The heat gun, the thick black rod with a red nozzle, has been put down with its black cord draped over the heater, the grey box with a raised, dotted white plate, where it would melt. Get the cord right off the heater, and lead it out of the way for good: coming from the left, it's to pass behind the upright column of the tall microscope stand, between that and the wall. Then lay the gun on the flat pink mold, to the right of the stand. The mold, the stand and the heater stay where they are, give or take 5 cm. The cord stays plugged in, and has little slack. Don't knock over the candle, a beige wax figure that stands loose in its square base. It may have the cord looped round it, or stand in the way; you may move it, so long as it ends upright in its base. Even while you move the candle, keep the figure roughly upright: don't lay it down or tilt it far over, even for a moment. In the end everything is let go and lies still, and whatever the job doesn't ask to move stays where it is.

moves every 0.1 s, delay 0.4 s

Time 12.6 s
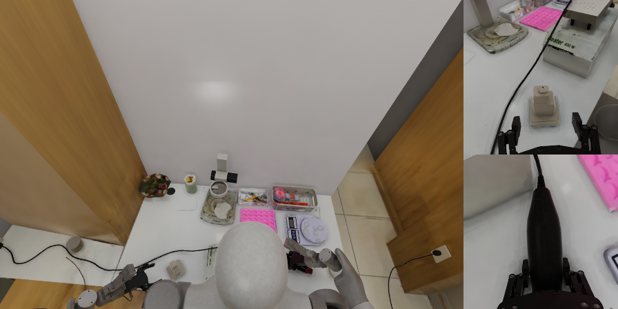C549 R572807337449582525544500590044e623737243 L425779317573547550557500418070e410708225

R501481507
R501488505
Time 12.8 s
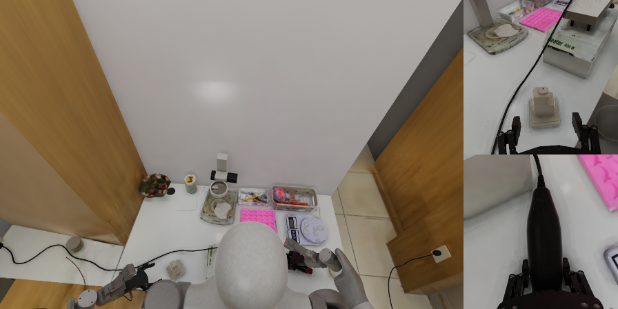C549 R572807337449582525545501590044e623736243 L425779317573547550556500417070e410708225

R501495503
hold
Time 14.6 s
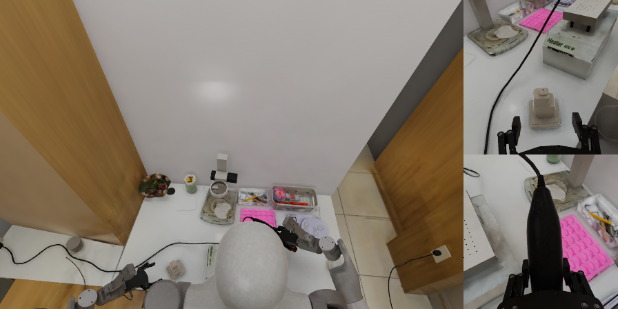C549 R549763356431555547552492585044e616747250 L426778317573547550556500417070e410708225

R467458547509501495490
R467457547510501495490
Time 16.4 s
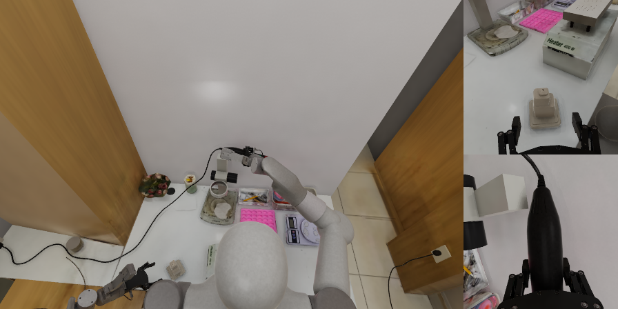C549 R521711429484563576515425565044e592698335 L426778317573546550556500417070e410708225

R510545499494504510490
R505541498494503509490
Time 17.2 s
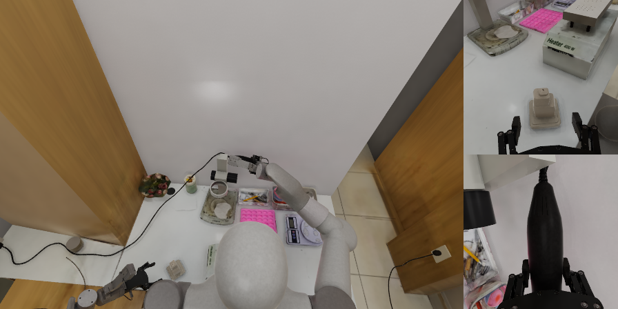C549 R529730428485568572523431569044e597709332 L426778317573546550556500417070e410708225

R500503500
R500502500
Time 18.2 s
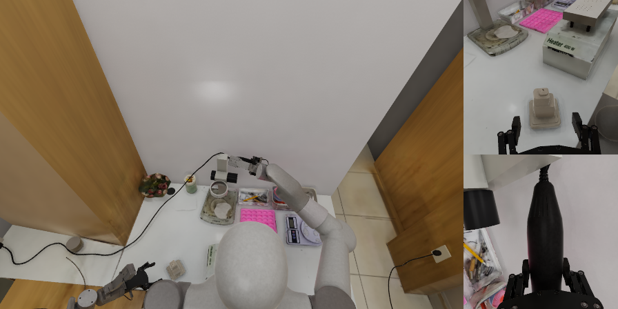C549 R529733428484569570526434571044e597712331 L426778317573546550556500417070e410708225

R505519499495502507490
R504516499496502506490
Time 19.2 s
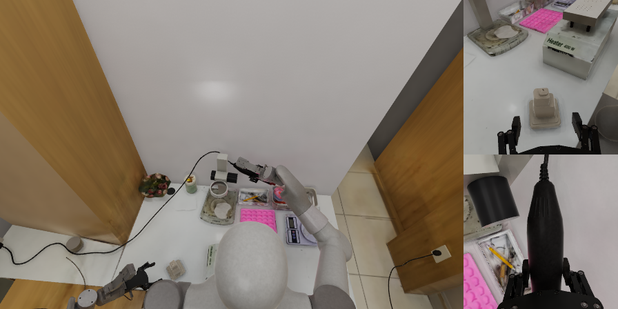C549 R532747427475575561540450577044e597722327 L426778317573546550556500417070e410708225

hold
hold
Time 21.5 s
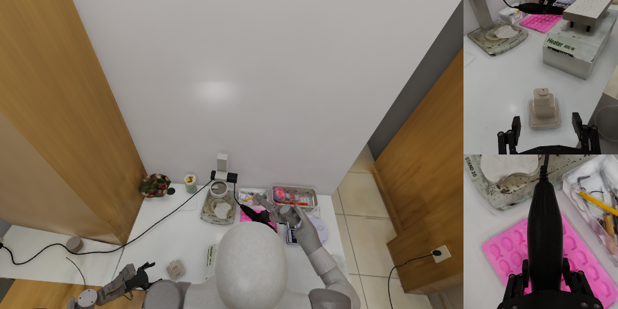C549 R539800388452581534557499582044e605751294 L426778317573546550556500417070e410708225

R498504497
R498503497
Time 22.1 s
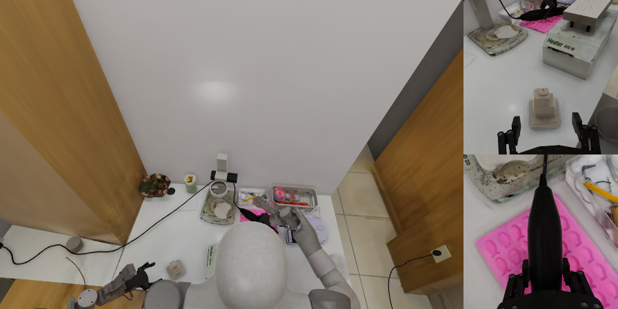C549 R540804387453581533557500582044e605752293 L426778317573546550556500417070e410708225

hold
hold
hold
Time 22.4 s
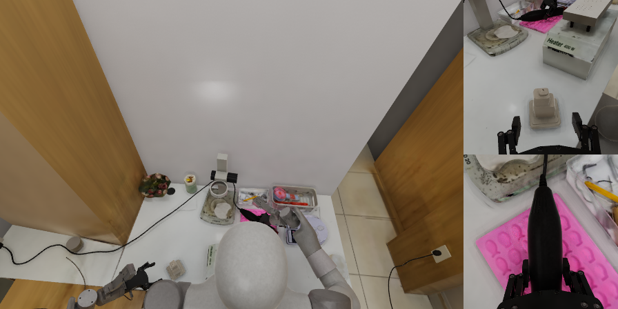C549 R539804387453582533557500582044e605752293 L426778317573546550556500417070e410708225

hold
R500499500500500500527
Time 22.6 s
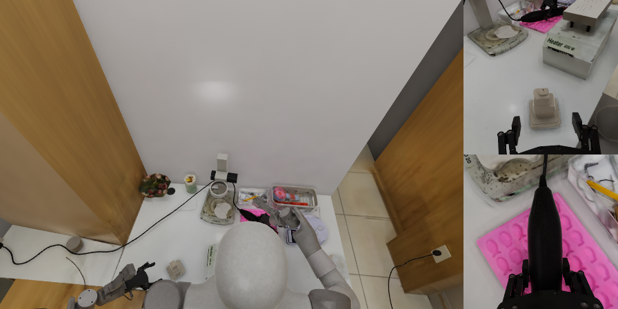C549 R539805387453582533557500582044e604752293 L426778317573546550556500417070e410708225

R500499500500500500527
R500499500500500500524
R500499501500500499507
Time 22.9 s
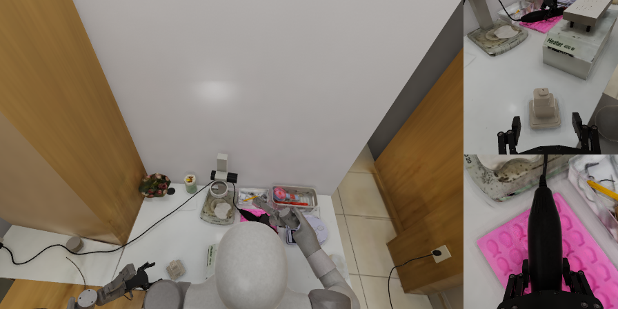C549 R539805387452582533557500582044e604752293 L426778317573546550556500417070e410708225

hold
hold
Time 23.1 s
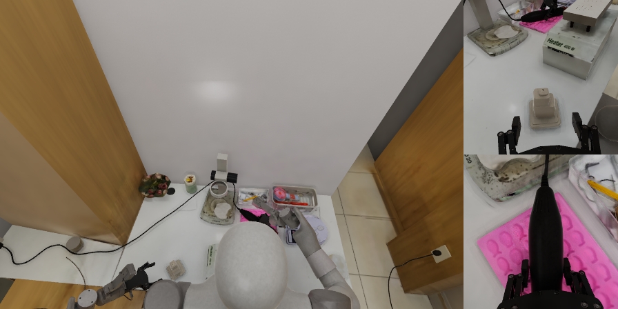C549 R539805387452582532557500582064e604752293 L426778317573546550556500417070e410708225

hold
R503487498
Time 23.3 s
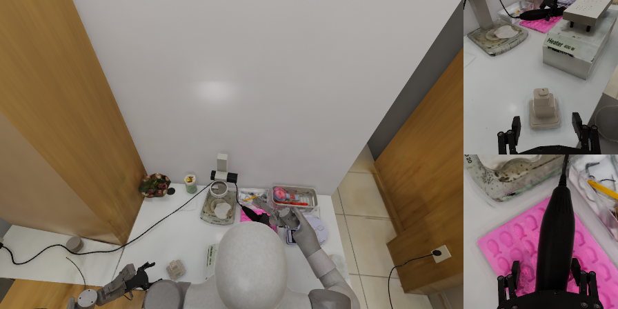C549 R539805387453582532557500582070e604752293 L426778317573546550556500417070e410708225

R505475497
R514462495
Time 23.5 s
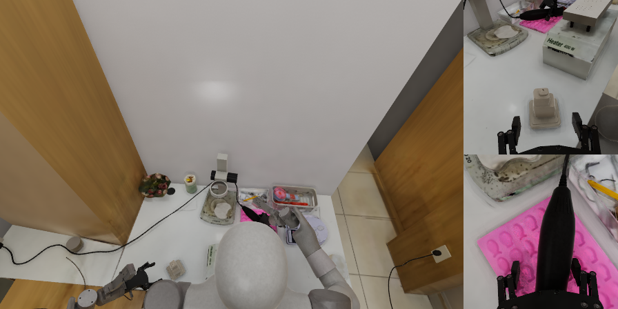C549 R539805387453582532557500582070e604752293 L426778317573546550556500417070e410708225

R520454493
R527455493
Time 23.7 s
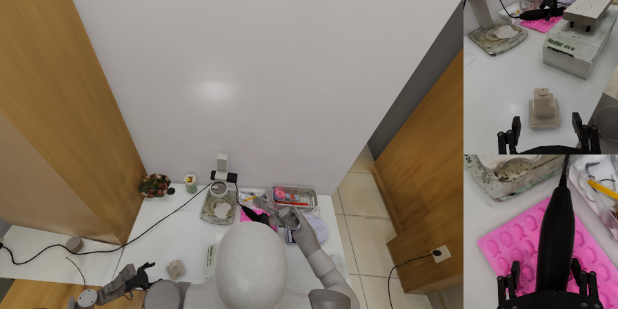C549 R539803386453582532557501582070e605751293 L426778317573546550556500417070e410708225

R529459492
R525471493
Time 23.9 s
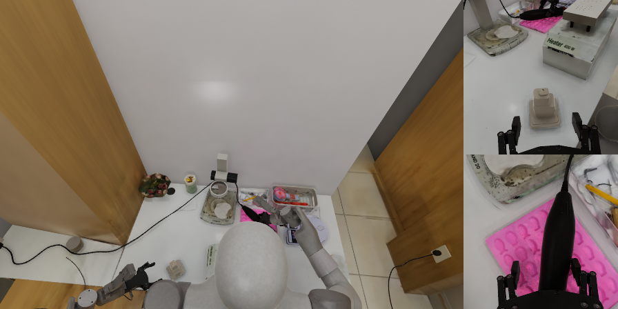C549 R540798385452582532557501582070e607750293 L426778317573546550556500417070e410708225

R518480496
R510491498
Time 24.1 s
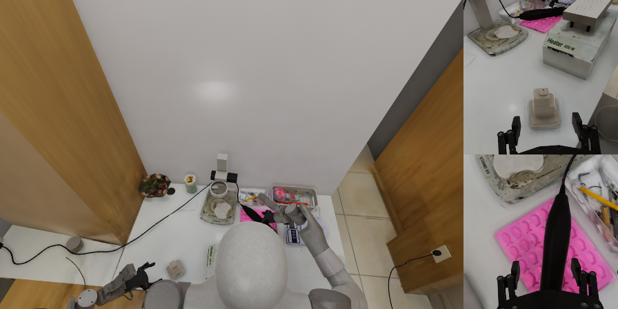C549 R544786382452582532556501583070e612746292 L426778317573546550556500417070e410708225

R505497501
R502500500
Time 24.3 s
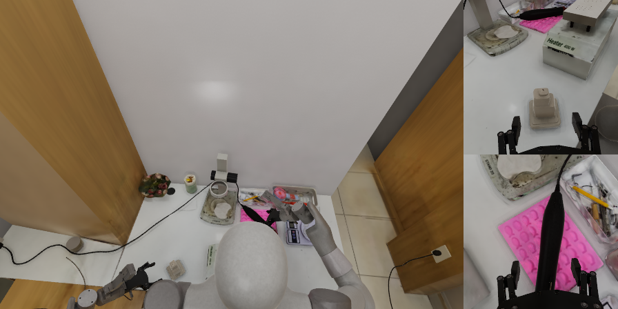C549 R549779381452582532556501583070e616743291 L426778317573546550556500417070e410708225

R502501500
R502501500
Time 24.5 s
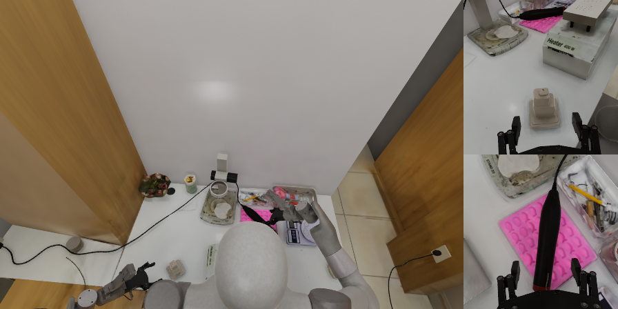C549 R551777380453582532557500582070e618742290 L426778317573546550556500417070e410708225

R502501500
R502501501
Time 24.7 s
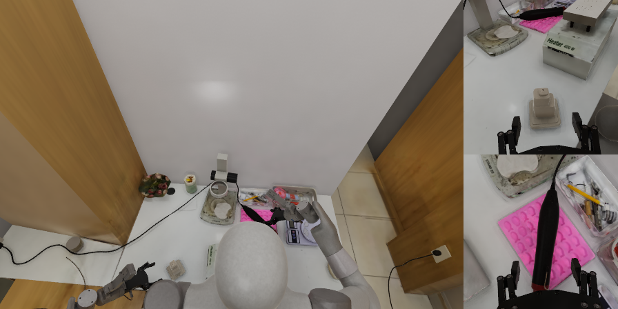C549 R551777380453582532557500582070e618742290 L426778317573546550556500417070e410708225

hold
hold
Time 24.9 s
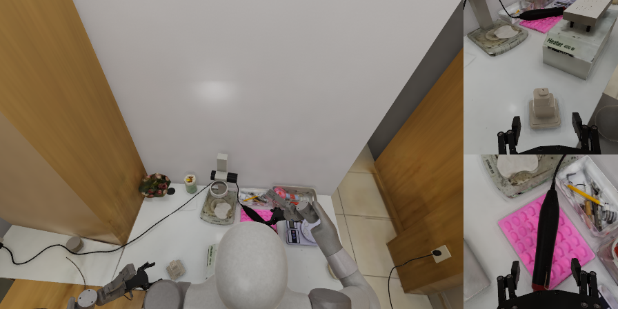C549 R551777380453582532557500582070e618742290 L426778317573546550556500417070e410708225

hold
hold
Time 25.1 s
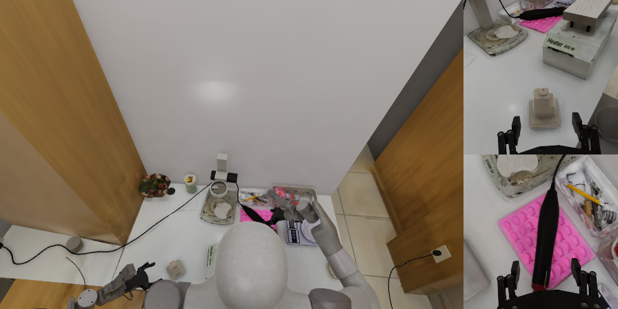C549 R551777380453582532557500582070e618742290 L426778317573546550556500417070e410708225

hold
hold
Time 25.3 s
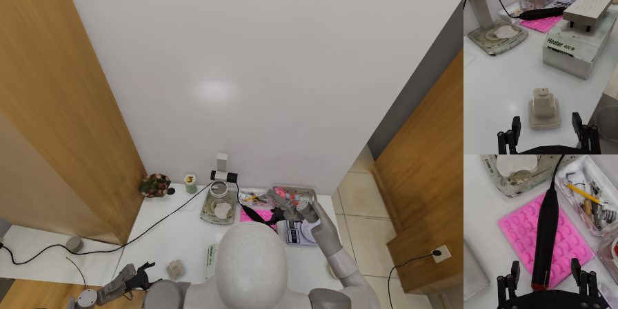C549 R551777380453582532557500582070e618742290 L426778317573546550556500417070e410708225

hold
hold
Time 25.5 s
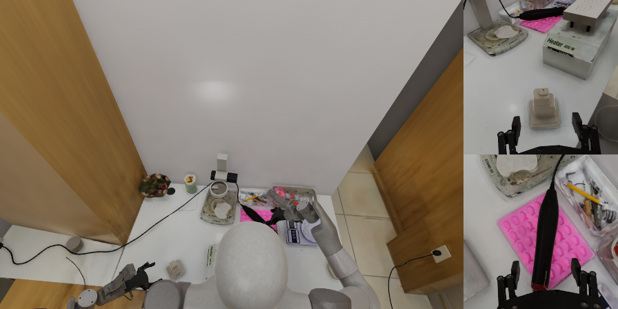C549 R551777380453582532557500582070e618742290 L426778317573546550556500417070e410708225

hold
hold
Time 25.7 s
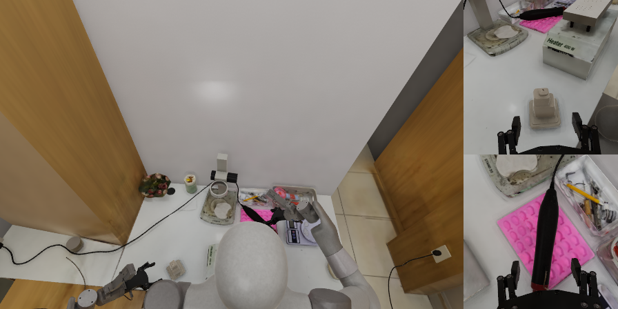C549 R551777380453582532557500582070e618742290 L426778317573546550556500417070e410708225

done
